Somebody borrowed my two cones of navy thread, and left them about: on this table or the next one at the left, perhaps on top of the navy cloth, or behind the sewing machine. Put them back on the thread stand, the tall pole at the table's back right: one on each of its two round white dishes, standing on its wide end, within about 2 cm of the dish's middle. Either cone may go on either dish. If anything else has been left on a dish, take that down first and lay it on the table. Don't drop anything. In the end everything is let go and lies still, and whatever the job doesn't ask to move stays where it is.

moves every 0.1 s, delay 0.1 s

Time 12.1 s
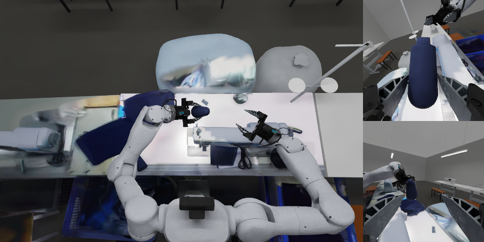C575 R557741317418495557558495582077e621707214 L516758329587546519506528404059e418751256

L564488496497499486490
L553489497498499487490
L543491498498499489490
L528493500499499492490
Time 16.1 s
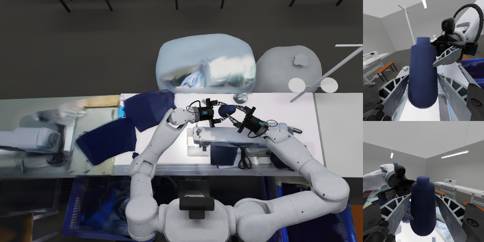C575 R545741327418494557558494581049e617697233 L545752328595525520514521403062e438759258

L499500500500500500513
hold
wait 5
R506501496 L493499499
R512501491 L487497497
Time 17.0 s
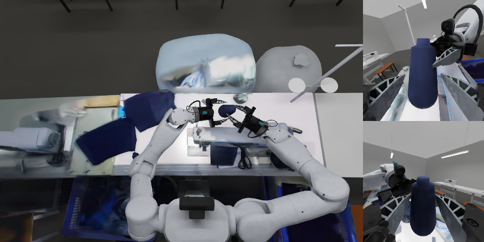C575 R545741326418494557557494582049e618697232 L545751328595525519514521403077e437759258

R531501489499505500490 L473493495
R546499489498510500490 L462491492
R563495501498518501490 L451496489501502504500
R572489512498523502490 L447501484502505508500
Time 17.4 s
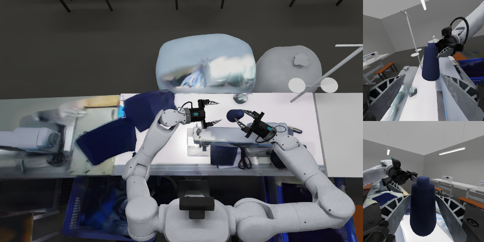C575 R558744322422500563563495577049e621705217 L533748325595525518513522403077e429759255

R576486518498526503490 L442510481504508512500
R576489518498526502490e493521469 L440518478506510515500
R573496514496524500490e495509479 L439525477505510516500
R572500512494522499490 L441527475505511516500
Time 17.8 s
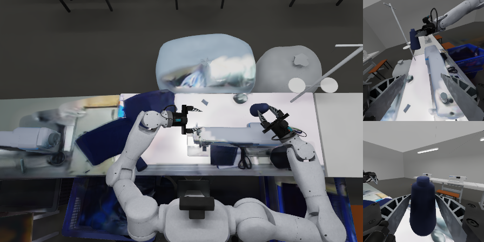C575 R583741328445501583583499555049e619720199 L513752317592538509498527404077e414753250

R573499511494522499490 L441529475505511516500
R573498510494522498490 L442529475505510516500
R572498509494522498490 L442530475505510516500
R572497508494522498490 L442531475505510515500e469468475
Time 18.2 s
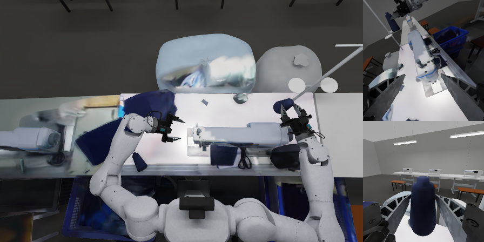C575 R613741332474511596597501526049e618722194 L489763307582557498475532409077e400745242

R571496510495522498490 L442531475505510515500e470463475
R570493513496522498490 L440531474505510516500
R567492519496522499490 L441530474504510516500
R565492523497522499490 L441530474503510516500
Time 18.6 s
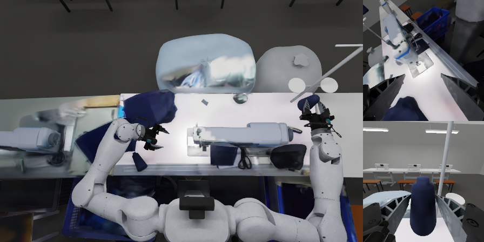C575 R647741336511520597599500489049e619718200 L462777295565576491452532419077e388730231

R561491532498523499490 L440528474503511516500
R558490539498523500490 L439526475503512516500
R548496546498520499490 L439525475503512516500
R540504550497518498490 L440525475502512516500
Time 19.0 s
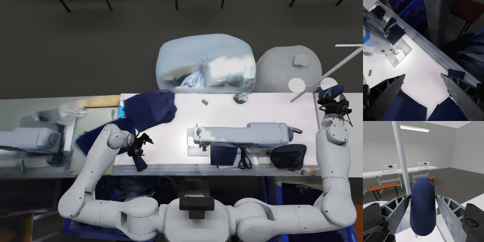C575 R671739346540523589591504458049e621704217 L440787287547587487434525429077e383719223

R525521543496509497490 L444529474501512516500
R514527536497502497490 L449531475501512515500
R510526521497501498490 L471533480500508510500
R505518513 L491534486500504506500
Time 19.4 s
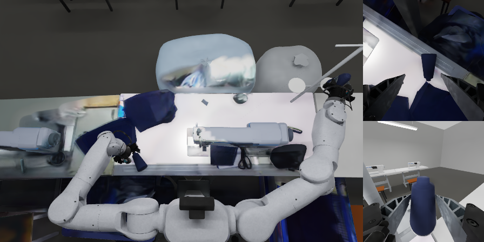C575 R686744363554524581582503444049e611702248 L415800277521597485417510445077e381707219

R501508507 L503527492
R500503502 L506518495
L503508499
L501503499
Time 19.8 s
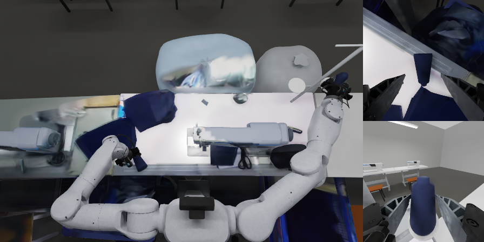C575 R686747365555524580583501444049e607707254 L415809275517597485415507448077e381710219

hold
hold
hold
R501500500
R501502499
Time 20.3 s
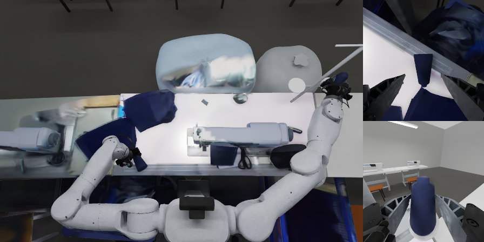C575 R686747365555524580582501443049e607707254 L415810274517597485415507447077e381710219

R500504500
R500504500499500499490
R500504500
R500504500
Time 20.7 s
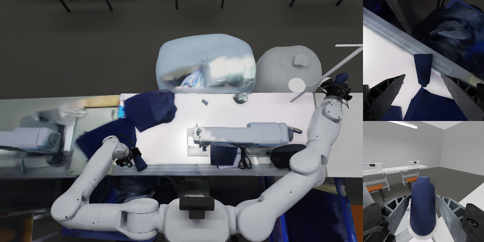C575 R687748365555524580582501443049e607708254 L415810274517597485415507447077e381710219

R500504500
R499504500
R499503501
R499503501
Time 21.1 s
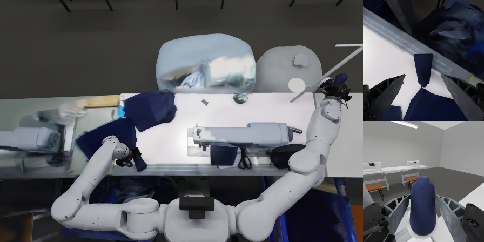C575 R687749365555524580582500443049e607709254 L415810274517597485415507447077e381710219

R499504501
R499504500
R499503500
R500504500
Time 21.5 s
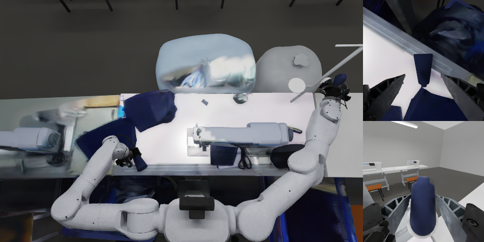C575 R687750365555524580582500443049e606710255 L415810274517597485415507447077e381710219

R500505500
R499506500
R499506500
R500500500500500500490
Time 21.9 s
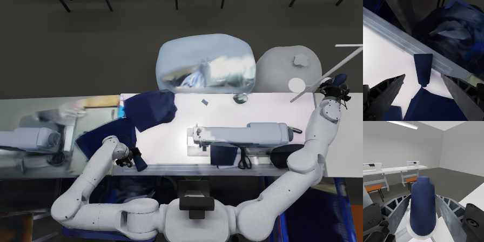C575 R687750365556523580582500443049e606711255 L415810274517597485415507447077e381710219

hold
hold
hold
hold
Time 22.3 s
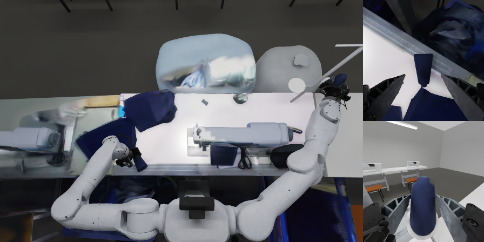C575 R687750365556523580582500443049e606711255 L415810274517597485415507447077e381711219

L502506498
L503512497
L508527492499499499500
L510538489
L512539488
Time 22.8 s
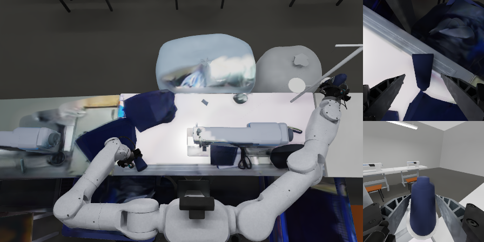C575 R687750365555523580582500443049e606711255 L416817273517598486416507447077e382714219

L510535491
L508524495
L506516496
L503507499
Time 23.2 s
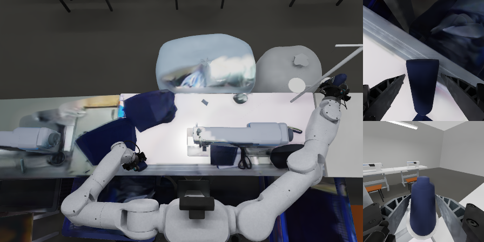C575 R687750365555523580582500443049e606711255 L419829270517597485416507446077e383723219

L502502499
hold
hold
hold
R500500500500500500516 L501500501500499500470
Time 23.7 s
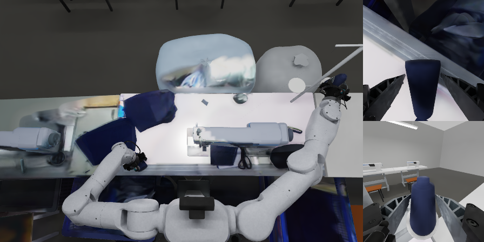C575 R687750365555523580582500443049e606711255 L419831270517597485416507446077e383724219

R500500500500500500516 L501500501500499500470
R500500500500500500512 L500500500500500500482
L500500500500500500489
L500500500500500500489
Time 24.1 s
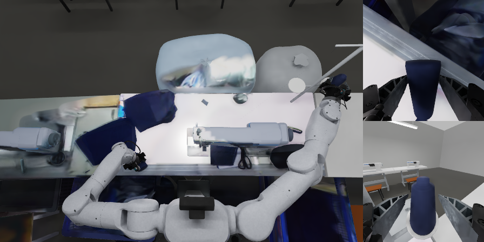C575 R687750365555523580582500443063e606710255 L419831270518597485416507446059e383724219

L500500500500500500489
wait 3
R497498495 L499493501
R493497489 L499485501
R485491476 L500469506504503498490
R480487467 L503457511507505496490
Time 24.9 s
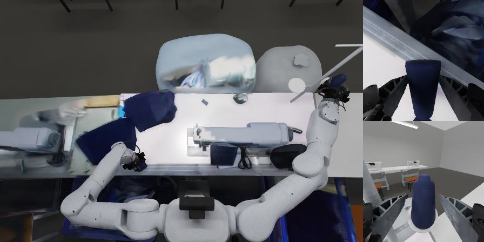C575 R684750362556524580582498443064e610706249 L420826270519597485416508446059e383720219

R467485466502491503500 L517453521514511493490
R456486468501483503500 L532454531521516489490
R447488473501477505500 L541456534523518488490
R439488480502472506500 L542459535523517489490
